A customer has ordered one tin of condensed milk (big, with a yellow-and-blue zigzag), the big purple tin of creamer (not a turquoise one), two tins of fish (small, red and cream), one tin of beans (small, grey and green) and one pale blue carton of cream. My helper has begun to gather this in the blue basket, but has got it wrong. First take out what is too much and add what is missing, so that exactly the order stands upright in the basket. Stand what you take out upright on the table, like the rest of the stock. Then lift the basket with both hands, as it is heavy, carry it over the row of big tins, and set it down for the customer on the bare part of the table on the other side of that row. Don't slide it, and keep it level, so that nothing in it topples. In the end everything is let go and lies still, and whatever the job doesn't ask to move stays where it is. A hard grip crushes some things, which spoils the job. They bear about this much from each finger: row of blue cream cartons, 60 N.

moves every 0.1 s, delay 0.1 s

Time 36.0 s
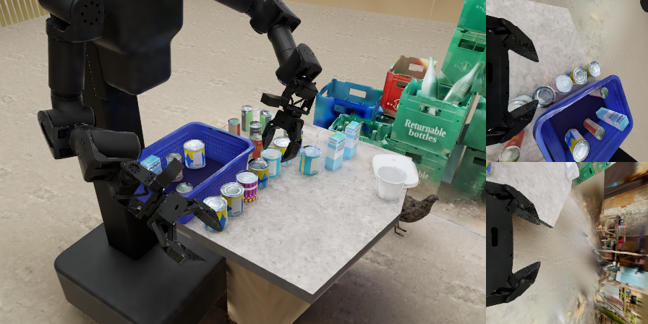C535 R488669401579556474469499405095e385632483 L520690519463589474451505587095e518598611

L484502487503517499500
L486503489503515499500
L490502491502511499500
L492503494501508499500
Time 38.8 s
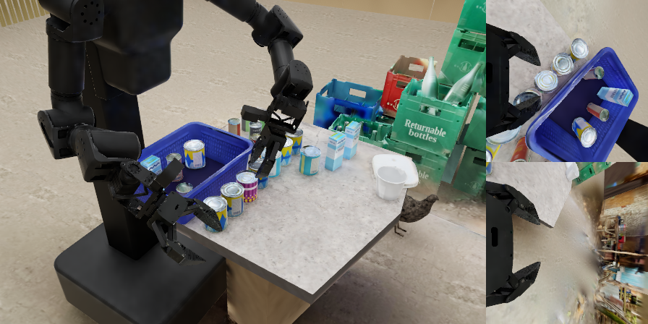C535 R488669401579556474469499405095e385632483 L506696512458590493484500599080e519604594

L496505502
L496504501
L496505500
L496506500500499501500
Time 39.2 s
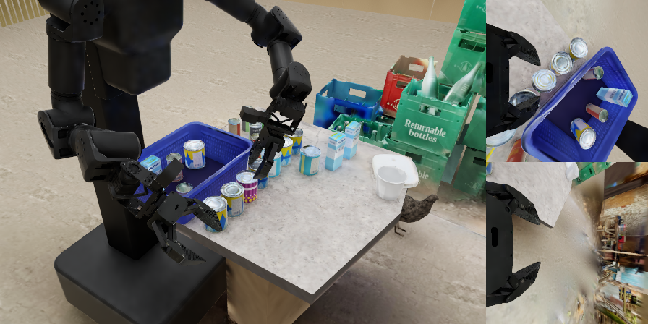C535 R488669401579556474469499405095e385632483 L504697512457590493483500599080e519605595

L495506500
L496505500
L495505499
L496506499
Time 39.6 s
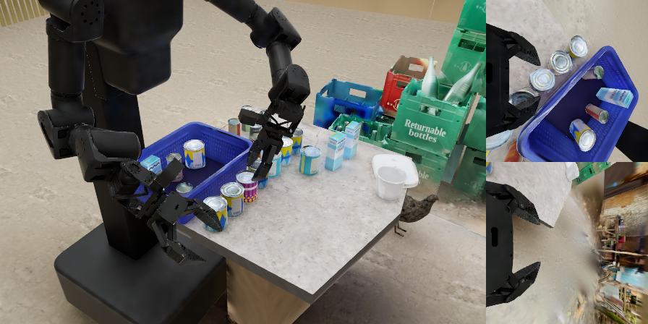C535 R488669401579556474469499405095e385632483 L503699512456590492483500599080e518605594

L496506500
L497506500
L497506500
L496506500
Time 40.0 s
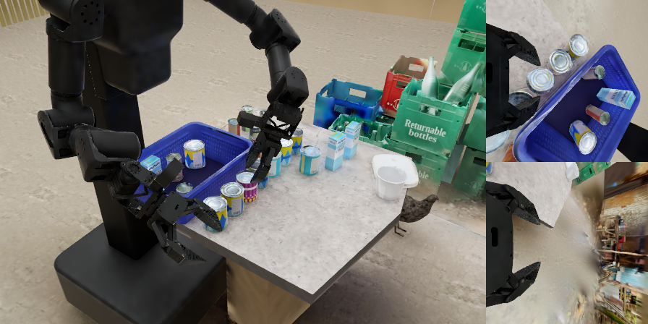C535 R488669401579556474469499405095e385632483 L502701512457590492483500598080e518606594

L496506499
L496506499
L497506499
L497506500
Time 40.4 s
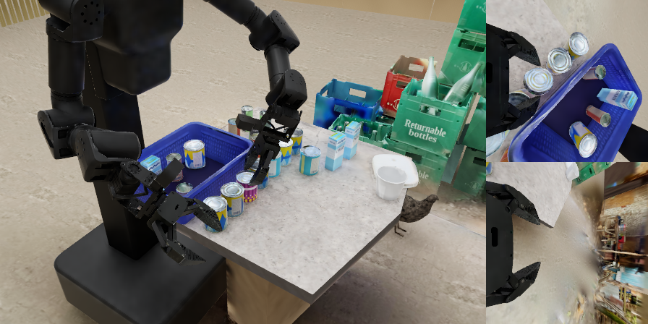C535 R488669401579556474469499405095e385632483 L501703511456590492483500599080e517607593

L498504500
L499502500
hold
hold
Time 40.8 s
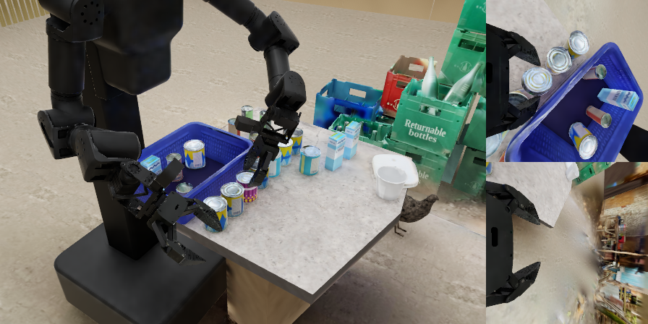C535 R488669401579556474469499405095e385632483 L500704511456590492483500599080e517608592

L500501500500499500460
L500501500500499500460
L500500500500500500460
L500500500500500500460
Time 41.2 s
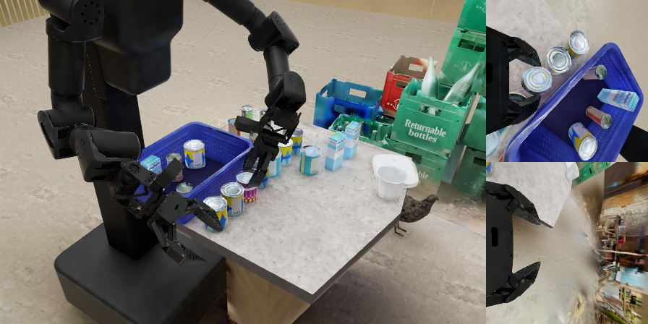C535 R488669401579556474469499405095e385632483 L500705511456590492482500598072e516608592

L500500500500500500460
L500500500500500500460
L503487499
L506475497
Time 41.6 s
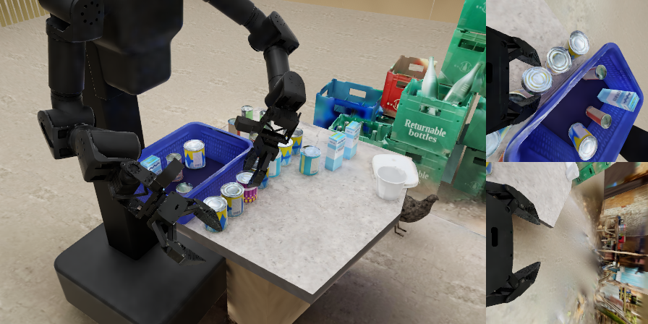C535 R488669401579556474469499405095e385632483 L500704512456590493482500598072e517607593

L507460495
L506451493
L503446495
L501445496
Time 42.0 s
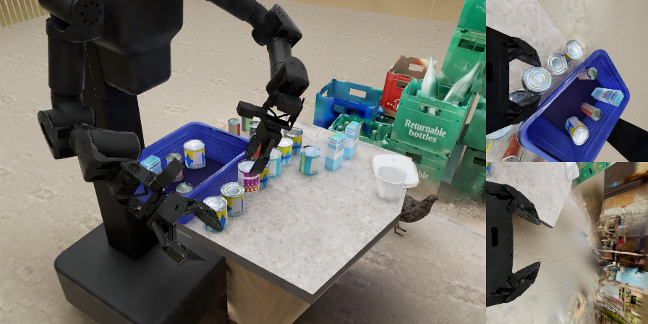C535 R488669401579556474469499405095e385632483 L501690511456590493482499598069e520603597

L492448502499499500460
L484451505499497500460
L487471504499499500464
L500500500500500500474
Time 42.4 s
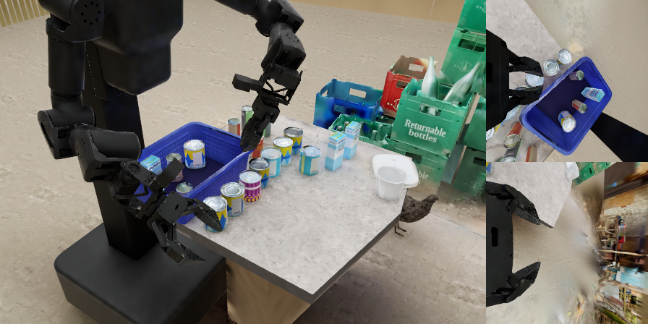C535 R488669401579556474469499405095e385632483 L498671512456589491480500598018e522597602

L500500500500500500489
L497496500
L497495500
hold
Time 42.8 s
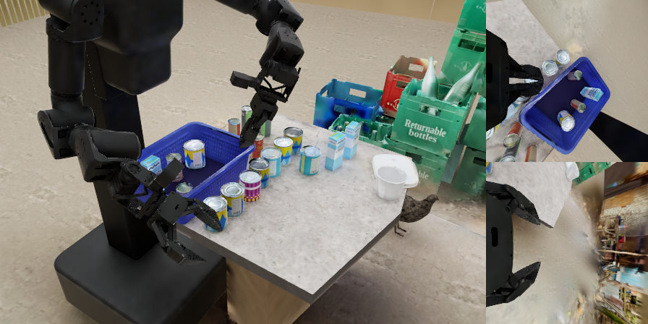C535 R488669401579556474469499405095e385632483 L497670512456590491480500598000e522596603

hold
hold
R503500514499496501487 L502499507500499500540
R506500527498492502487 L503499515500497501540
R507501536498487503489e475493489 L503500519500496501540
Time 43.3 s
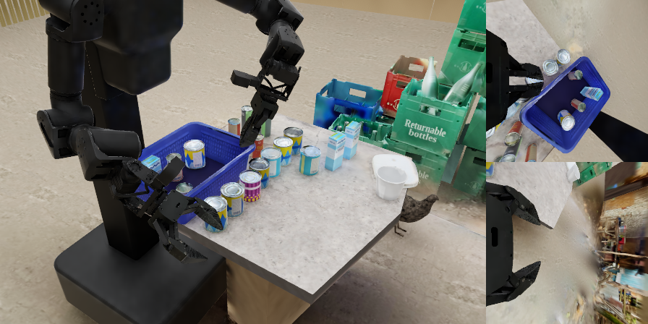C535 R489668405579556476472498404090e383632483 L498670514456589490479500598014e522596605

R506501538498486504494e471491481 L503500519499497501540
R501502524497490504500 L501500513499498500533
R503502525497489503500 L502500516500497500522
R505502531497485504500 L502500521500495501511
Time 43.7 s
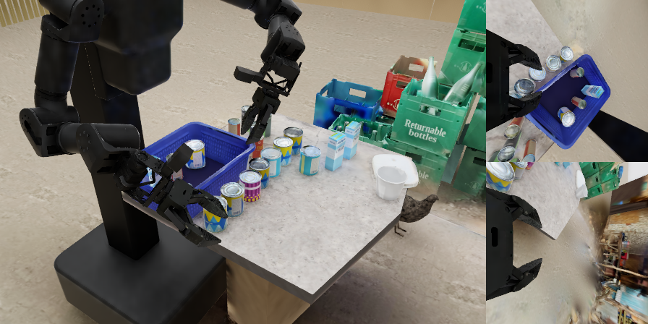C535 R491669417580559487488495401081e376629478 L499669520456589488475501597062e521593613

R506501534497483505500e486490476 L505501526500494502500
R505500531496483505500e489490475 L504501526499494502500
R504500529496483505500 L504500526499493501500
R506500529496484504500 L503500527500493501500
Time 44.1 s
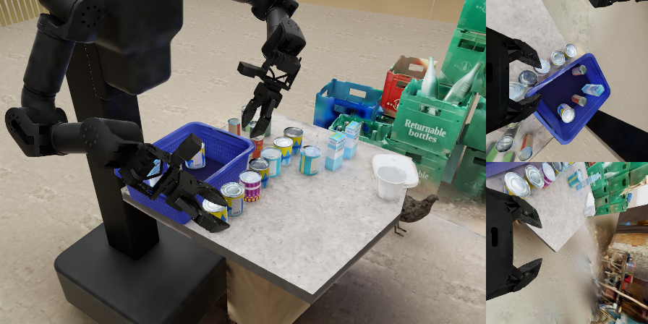C535 R493669430577563503512491401081e372626471 L501669530456588483466502594068e518588623

R506499527496484504500 L503500527499493502500
R506499528497483504500 L503501526499492502500
R506498525496483504500 L504501527500492502500
R506499524496483504500 L503500526500492502500
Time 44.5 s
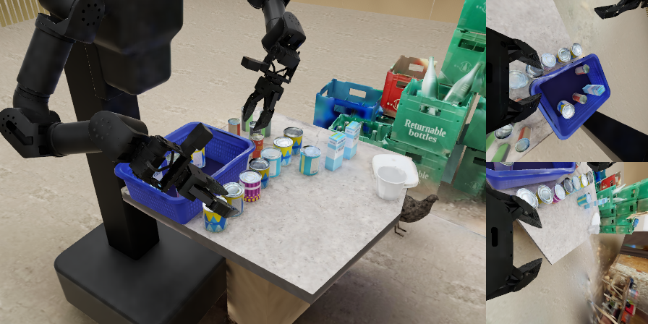C535 R495669442571568518535488407081e372623463 L503669540456587477456502590068e514580633

R506500524496484504500 L504501527499492501500
R505500524496484504500 L503501527499492501500
R505499525496483504500 L503501528500492502500
R506499523496483504500 L502501527500492503500
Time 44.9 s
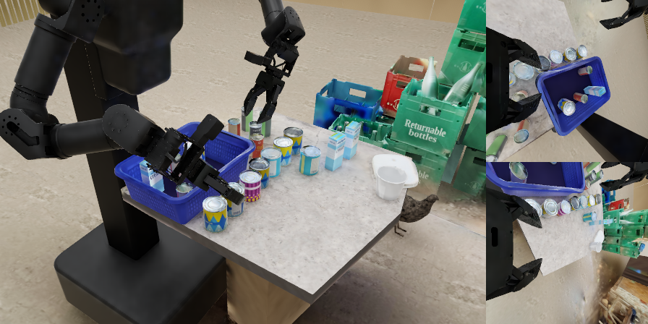C535 R497669453561573531556487418081e376620455 L505669550458586470446503584068e509571641

R507499523496484503500 L503502527500491502500
R507499523496484503500 L504503528500491502500
R506499525496484504500 L503503528500492502500
R506498524496484504500 L504504528500492502500
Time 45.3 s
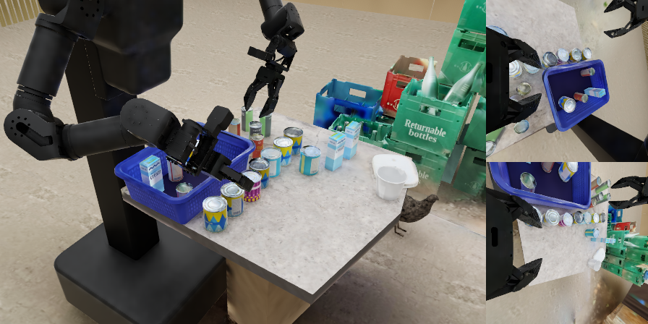C535 R499670464549578540574487435081e384618448 L506669560460584464436502577068e504563646

R507499525497483503500 L504504528500492502500
R507500524497483503500 L504505529500492502500
R508500526496484504500 L503506528500492502500
R509500528496484504500 L503506528500492502500
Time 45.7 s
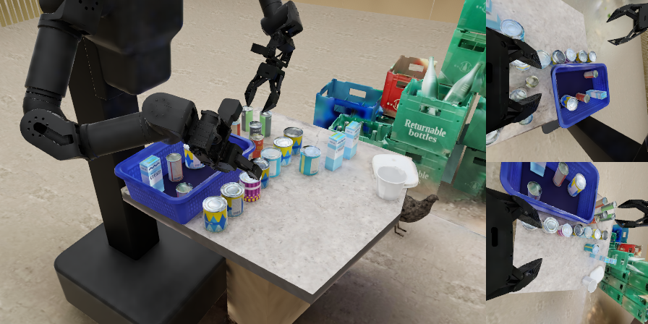C535 R500670474533582546588490455081e394617445 L508670570462583458428502569068e500557649

R509501530497483503500 L503507527500493502500
R509503529497484503500 L504508528500493501500
R509506531497484503500 L503510527500494501500
R509507534497483503500 L503512527500494502500
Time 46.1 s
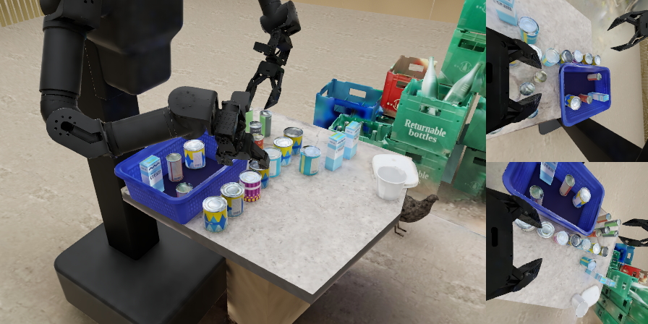C535 R502672486518586548597493477081e406617445 L510673580465582454421502562068e498553650

R509512534497485503500 L503514522500495502500
R509515533497487503500 L502516520500496501500
R506513525498491503500 L500512513
R505517520499493502500 L499513512
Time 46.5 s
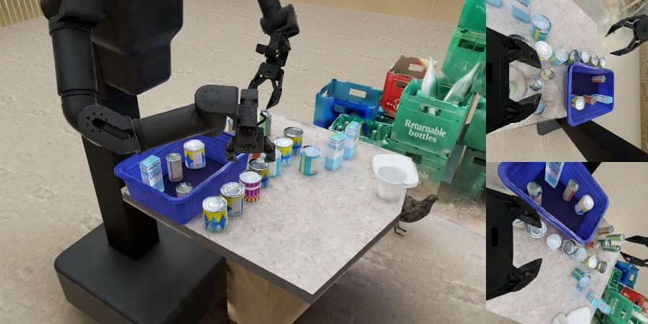C535 R504677499504588547600497496081e418617449 L511678588467581451418501557068e499555650

R505522517499494501500 L500514509500499501500
R503523517499494501500 L500514509
R502512511499496501500 L499509506
R502510505 L499508503500499500500
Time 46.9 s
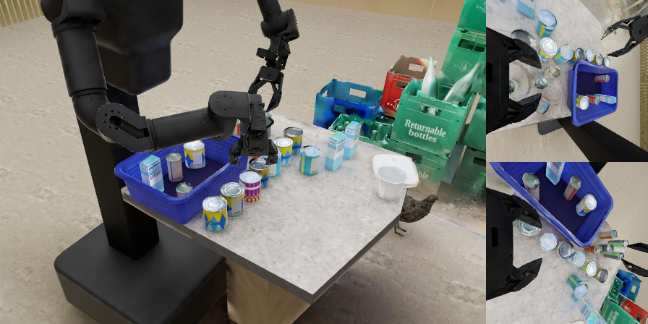C535 R506685505498589546600499505081e424618454 L512682592467581451417500556068e500558650

R502512502e505497499 L498509502
R501514502e505497499 L498509502
R500511500 L498507501
R501509500499499500500 L499506501
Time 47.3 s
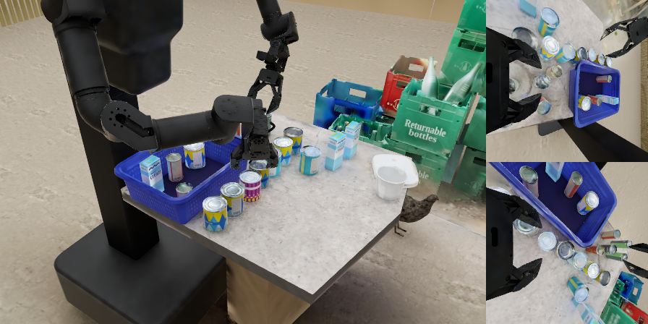C535 R506690506498589546600500505081e426617454 L512685592468581451416501555068e500560649

R501507503 L498505501
R501506503 L498504501
R501506501 L498504501
R500506501 L499504501
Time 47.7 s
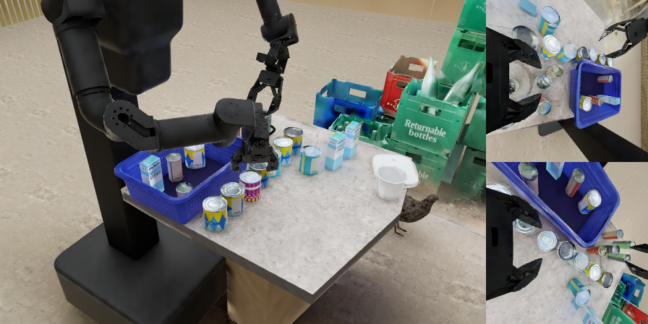C535 R506692507498589545600500506081e427617455 L512687593468581451416501555068e501561649

R500506502 L498505501
R500504502e504496498 L498503501
R500502501e504496497 L498502501
R501500497
